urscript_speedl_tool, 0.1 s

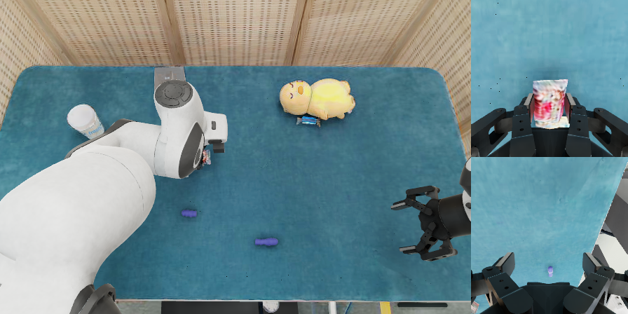R 351 708 105, -50 86 -6, -1 -8 -100, 85. L -114 809 321, 2 100 3, 4 2 -100, 37. Camera 858, -2 93 36, 100 2 0

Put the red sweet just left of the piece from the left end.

speedl(in_tool([0.000, 0.000, 0.000, 0.00, 0.00, 0.00]), a=5) # right
rq_move(0) # right
speedl(in_tool([-0.176, 0.200, -0.012, -0.02, -0.02, 0.01]), a=5) # left
rq_move(254) # left
